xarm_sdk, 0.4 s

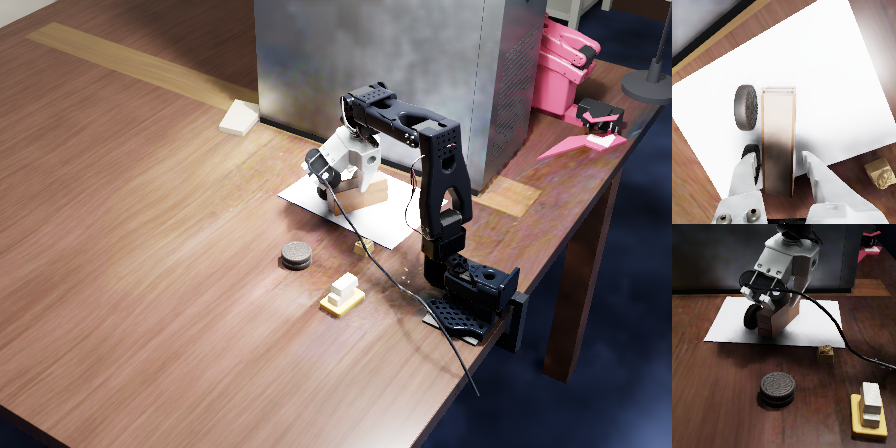R 223 -100 57, 7 -15 -99, -87 48 -14, 34. Camera -382 822 833, 45 -65 -62, -82 -57 0
arm.set_servo_cartesian([223.4, -100.0, 57.0, -172.1, -5.4, -119.8])
arm.set_gripper_position(244)

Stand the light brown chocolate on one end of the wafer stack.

arm.set_servo_cartesian([200.1, -62.1, 79.7, -174.2, -5.6, -108.6])
arm.set_gripper_position(251)
